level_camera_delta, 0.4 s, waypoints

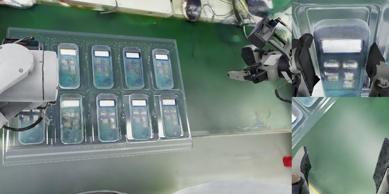R 437 537 316, -45 82 34, 62 2 79, 75. L -48 656 193, 0 99 13, 99 -2 12, 54. Camera 704, 31 89 33, 94 -33 0

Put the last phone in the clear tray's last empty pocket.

R501499501501500500501 L500502500500500501460
